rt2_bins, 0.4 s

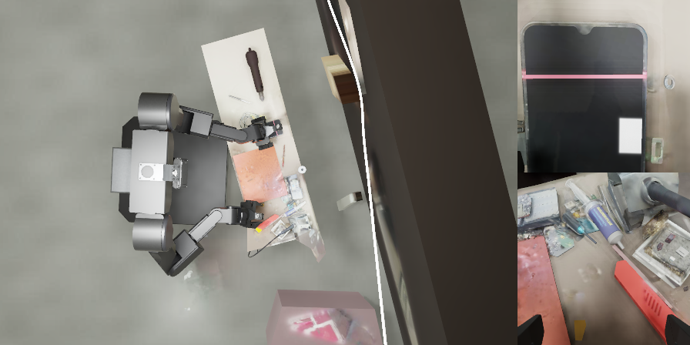R 485 -165 119, 74 1 -67, 1 -100 0, 71. L 497 195 28, 33 10 -94, 32 -95 1, 95. Base. Camera 413 13 2005, 3 0 -100, 100 5 3

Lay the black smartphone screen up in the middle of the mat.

0 128 128 128 128 128 128 75 128 130 129 129 127 127 11 128 128 128
